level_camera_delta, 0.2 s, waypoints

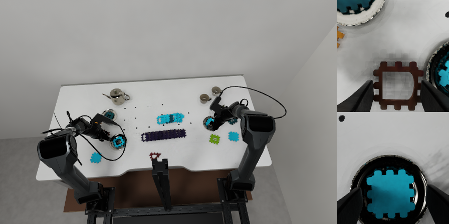R 225 993 539, -35 90 25, 57 -1 82, 68. L -376 983 456, 12 96 24, 88 1 -47, 52. Camera 1024, -2 86 52, 100 2 0

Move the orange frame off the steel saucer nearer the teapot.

R498513497499500500499 L485523507500495500489
